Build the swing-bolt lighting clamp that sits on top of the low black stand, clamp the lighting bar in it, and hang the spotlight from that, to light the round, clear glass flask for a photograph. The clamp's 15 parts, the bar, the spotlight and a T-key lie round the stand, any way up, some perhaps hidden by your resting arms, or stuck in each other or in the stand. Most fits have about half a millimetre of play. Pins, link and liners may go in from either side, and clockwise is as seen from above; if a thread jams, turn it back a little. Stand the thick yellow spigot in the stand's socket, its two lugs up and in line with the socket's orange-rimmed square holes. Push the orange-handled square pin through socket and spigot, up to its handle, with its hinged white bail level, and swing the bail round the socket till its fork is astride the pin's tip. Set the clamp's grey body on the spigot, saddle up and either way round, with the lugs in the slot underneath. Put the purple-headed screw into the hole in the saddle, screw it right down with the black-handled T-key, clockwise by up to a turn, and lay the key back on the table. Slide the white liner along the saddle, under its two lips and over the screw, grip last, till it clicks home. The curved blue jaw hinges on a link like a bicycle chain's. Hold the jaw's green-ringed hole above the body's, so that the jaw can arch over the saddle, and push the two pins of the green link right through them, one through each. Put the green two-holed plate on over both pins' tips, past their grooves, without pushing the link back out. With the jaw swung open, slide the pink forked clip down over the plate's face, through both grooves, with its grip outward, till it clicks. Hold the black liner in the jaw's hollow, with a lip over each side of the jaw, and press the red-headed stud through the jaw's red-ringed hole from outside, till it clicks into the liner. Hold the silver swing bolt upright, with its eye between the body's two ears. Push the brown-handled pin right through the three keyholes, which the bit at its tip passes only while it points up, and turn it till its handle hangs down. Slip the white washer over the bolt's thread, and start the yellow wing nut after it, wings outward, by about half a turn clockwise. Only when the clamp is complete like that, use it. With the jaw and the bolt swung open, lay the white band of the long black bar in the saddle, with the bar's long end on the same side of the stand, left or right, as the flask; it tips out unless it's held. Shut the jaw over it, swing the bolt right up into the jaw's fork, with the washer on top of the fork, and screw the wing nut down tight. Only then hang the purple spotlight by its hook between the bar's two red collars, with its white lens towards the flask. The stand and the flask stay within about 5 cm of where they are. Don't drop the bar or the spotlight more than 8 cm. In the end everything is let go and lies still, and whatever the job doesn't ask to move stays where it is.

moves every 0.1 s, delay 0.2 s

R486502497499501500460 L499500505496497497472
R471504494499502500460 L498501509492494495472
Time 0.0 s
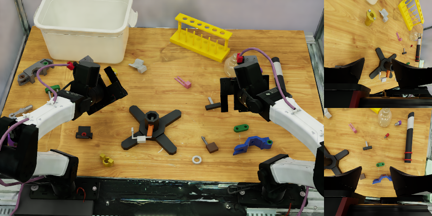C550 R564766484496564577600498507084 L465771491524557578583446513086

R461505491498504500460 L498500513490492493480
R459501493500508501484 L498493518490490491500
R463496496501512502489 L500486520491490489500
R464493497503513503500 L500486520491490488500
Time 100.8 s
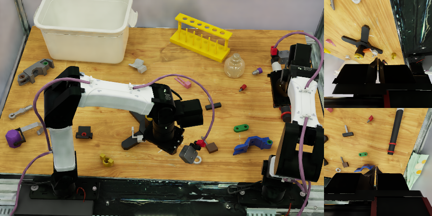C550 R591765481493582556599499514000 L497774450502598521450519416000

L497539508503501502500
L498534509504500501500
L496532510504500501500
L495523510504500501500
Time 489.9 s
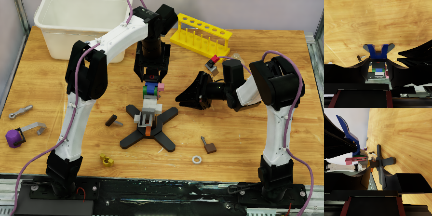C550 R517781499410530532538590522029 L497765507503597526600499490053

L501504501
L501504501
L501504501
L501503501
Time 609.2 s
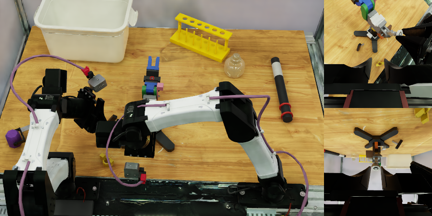C550 R491765457504581558400499509029 L462763460574554540559478422039

R499503497505500500490
R499504498507500500490
R499503499508500500490
R499503499510500500490
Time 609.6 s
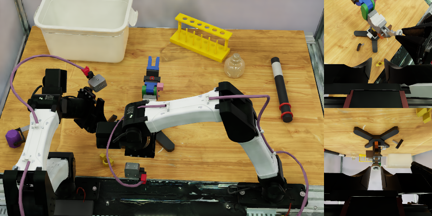C550 R491765458505580560400499509029 L462763460574554540559478422039

R499503500511501500490
R499503500511501500490
R498503500509501500490
R498504499506501500490
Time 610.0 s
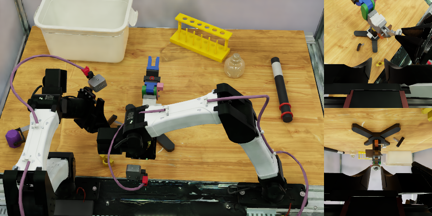C550 R491765459504574567400499508029 L462763460574554540559478422039

R498506498504501500490
R498507497
R499508497
R499507497
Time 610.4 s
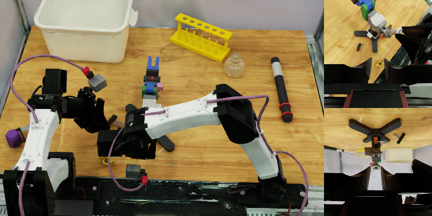C550 R491764459504571570400497508029 L462763460574554540559478422039

R499507498
R500505499
hold
hold
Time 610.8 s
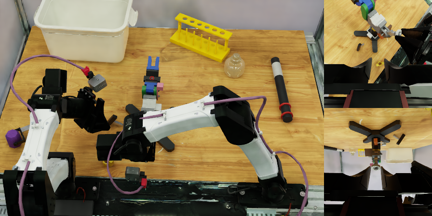C550 R491766459505570571400498509029 L462763460574554540559478422039

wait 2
R500502502501501499490
R500504505503502498490
R500505507503501498490
R500505508
R500505507
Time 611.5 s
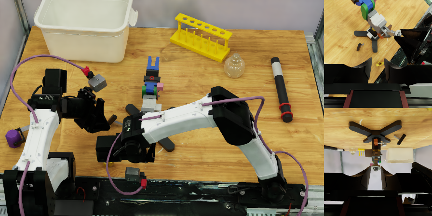C550 R491767459506568573400499509029 L462763460574554540559478422039

R500506506
R500507507
R500508508
R500506507
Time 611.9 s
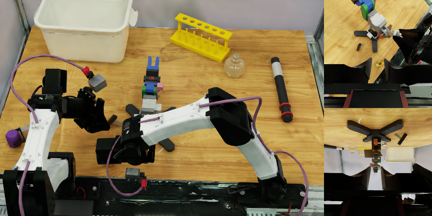C550 R491768460506567574400498509029 L462763460574554540559478422039

R500505505
R500503503
R500502502
R500502502
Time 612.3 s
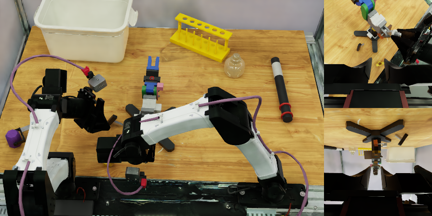C550 R491769461506567574400498510029 L462763460574554540559478422039

R500502502
R500502502
R500502501
hold
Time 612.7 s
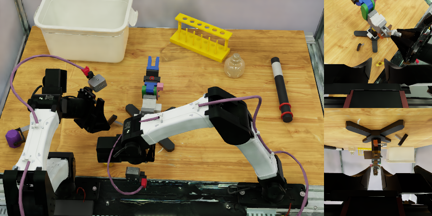C550 R491769462506567574400499509029 L462763460574554540559478422039

hold
hold
hold
R500500500500501501514
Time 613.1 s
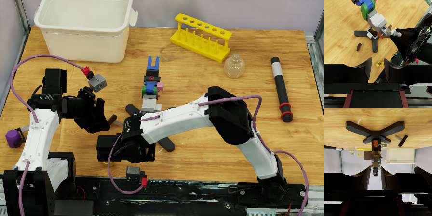C550 R491770462506568573400499509029 L462763460574554540559478422039

R500500500500501501514
R500500500500501501514
hold
hold
hold
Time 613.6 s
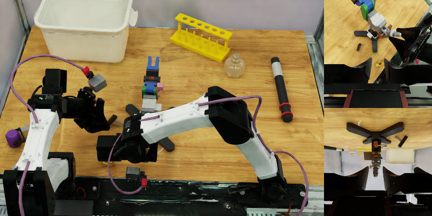C550 R491770462506568573400499509042 L462763460574554540559478422039

hold
hold
hold
hold
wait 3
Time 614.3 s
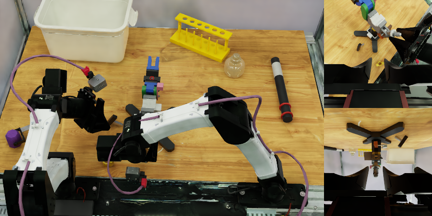C550 R491770462506568573400499510042 L462763460574554540559478422039

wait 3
R499490496 L500503499495494501510
R498481491 L500506497490487502510
R498468487 L501509496486482502507
R501459484499500500500 L500510495484479502500
